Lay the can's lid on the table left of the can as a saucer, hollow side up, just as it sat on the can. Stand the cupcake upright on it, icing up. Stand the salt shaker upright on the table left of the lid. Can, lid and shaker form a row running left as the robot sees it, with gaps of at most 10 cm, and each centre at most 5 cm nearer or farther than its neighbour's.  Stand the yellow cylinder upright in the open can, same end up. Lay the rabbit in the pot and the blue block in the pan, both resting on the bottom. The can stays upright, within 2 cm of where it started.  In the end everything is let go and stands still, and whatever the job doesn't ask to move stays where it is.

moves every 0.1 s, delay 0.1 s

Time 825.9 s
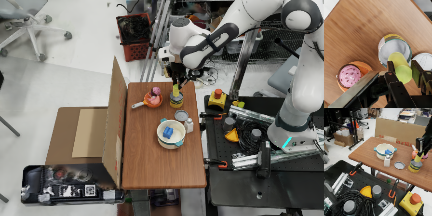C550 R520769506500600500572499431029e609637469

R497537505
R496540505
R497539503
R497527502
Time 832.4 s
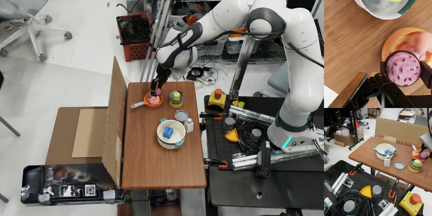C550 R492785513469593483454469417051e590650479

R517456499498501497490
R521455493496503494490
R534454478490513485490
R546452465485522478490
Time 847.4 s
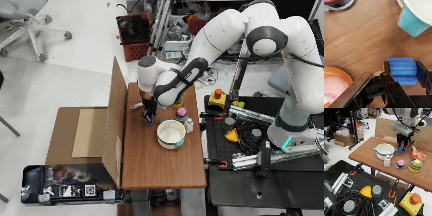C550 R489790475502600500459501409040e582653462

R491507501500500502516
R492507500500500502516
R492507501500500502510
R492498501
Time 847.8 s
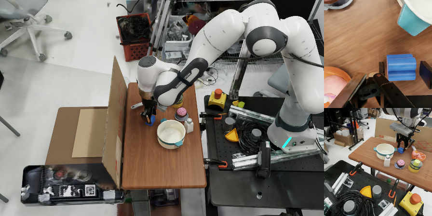C550 R489790475502600500459501409055e582653462

R494489500
R497475510500507501500
R502464520500514500500
R511464542500529499518
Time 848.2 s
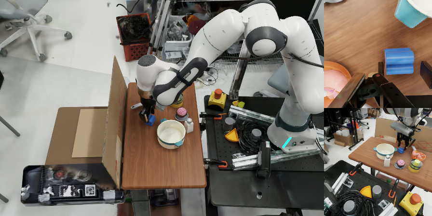C550 R487788476499600500457500410055e582653462

R518468559500541498518
R521479561500543498515
R521488555499541498506
R517497536499531498500
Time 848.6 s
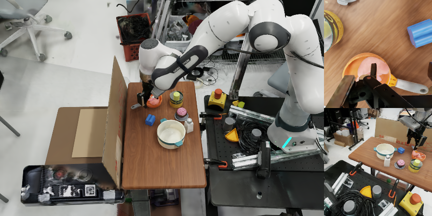C550 R489780492498600501429499430074e586650464

R514501521499522498500
R510501507499514498500
R508502501499508498500
R507501499499505498500
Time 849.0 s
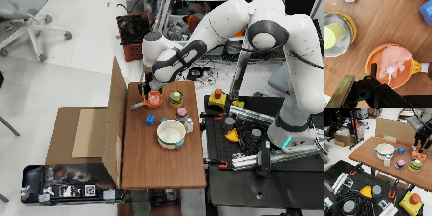C550 R491780500498600500416499446073e586650466

R507501499500504498500
R507501499500504498500
R507501499500503498500
R506500499500502498500
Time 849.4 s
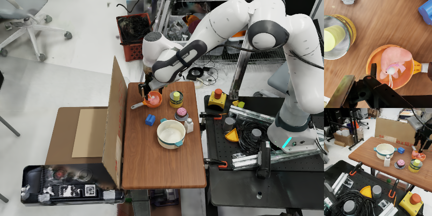C550 R491780500499600500415499448073e586650466

R505499500
R503499500
R502498501
R501498501
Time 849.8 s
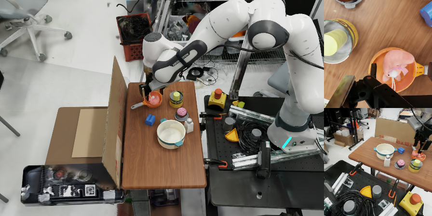C550 R492781500500600500414500449073e586650466

R501498501
R501498501
R501498501
R500498500
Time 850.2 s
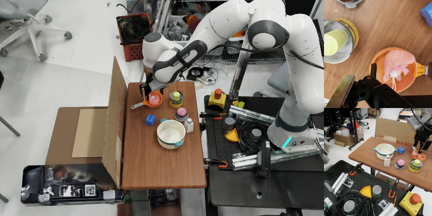C550 R492781500500600500414500449073e586650466

hold
hold
hold
hold
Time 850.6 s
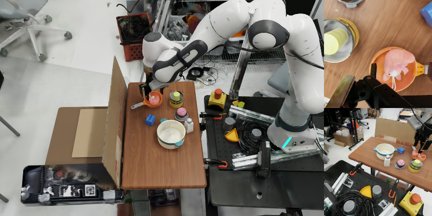C550 R492780500500600500414500449073e586650466

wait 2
R499509500
R497517500
R497525500
R496531500
R494527500
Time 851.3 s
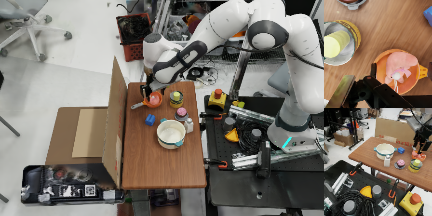C550 R494783500502600500414502449073e585651466

R493521500
R492514499
R491509499
R491507499500500503492
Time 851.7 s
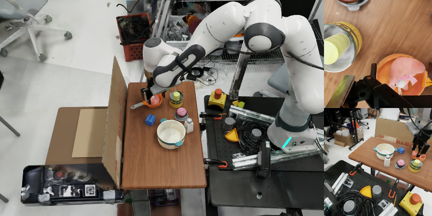C550 R494787500503600500414503449073e584652466

R491507499500501503492
R492507499500501503488
R494507499499501502494
R496506499499500501460
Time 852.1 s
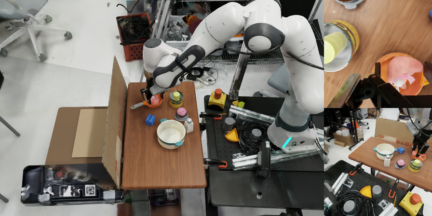C550 R493788500501600501414501449059e583653466

R498503499499500501460
R498501500499500501460
R499499501499500500460
R499499501500499500460
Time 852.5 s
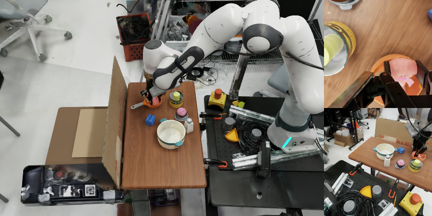C550 R493789499500600500413500450040e582653466

R500498501500499500460
R499492500500499500460
R499485500
R500470500
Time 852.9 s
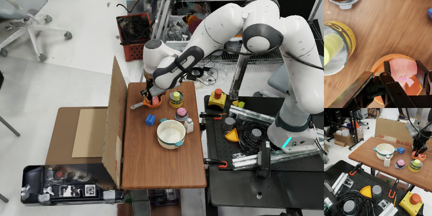C550 R492788500500600500413500450040e583653467

R502457499
R509449492500496498490
R514447486500494498490
R526453467501487497490
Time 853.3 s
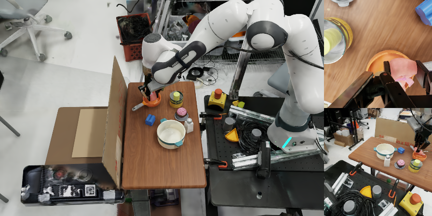C550 R490780499498600500414498449040e586650466

R536461449501481497490
R546473432501476497490
R552480423501473497490
R555486423501472498490
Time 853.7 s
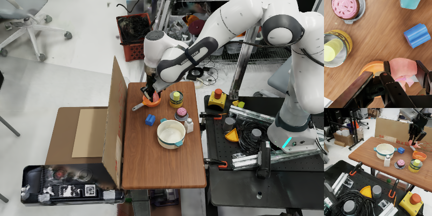C550 R496769482499600499426499433040e596642462

R555489426502472499490
R551494435502474500490
R547498442502475501490
R539504455502479501490
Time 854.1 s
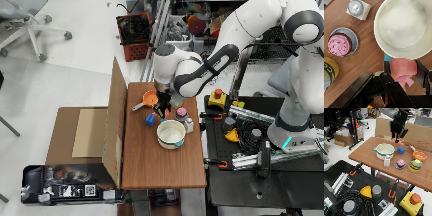C550 R508768459501600499446499416040e606637457

R533508465502483501490
R524511480502488501490
R517511490502492501490
R512507499502495501490
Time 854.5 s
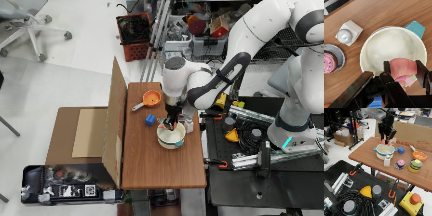C550 R514771449500600499457499410040e609635455

R508503502502496500490
R506500503501497500490
R505499503
R505499503
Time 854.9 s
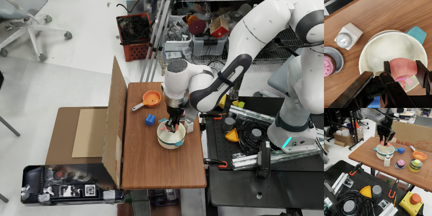C550 R515772449500600499458499409040e609635455

R505499503
R505499503
R504499503
R503498502
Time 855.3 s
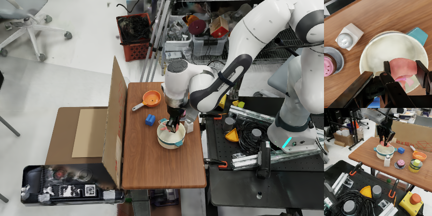C550 R516773449501600499460500408040e610635455

R502498501
R501498500
hold
hold
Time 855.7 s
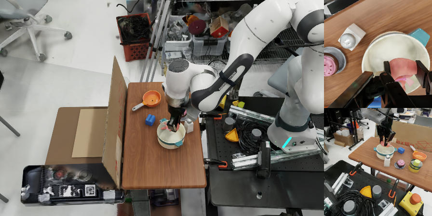C550 R516772449500600500460500408040e610635455

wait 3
R497508500
R495515500
R495525500
R495534500
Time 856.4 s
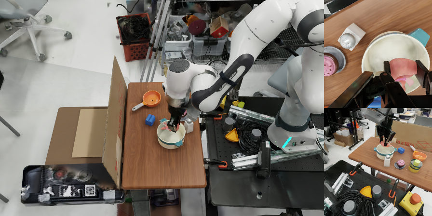C550 R516773449499600500460500408040e609636455

R495540499
R496543499
R496540499
R497536499
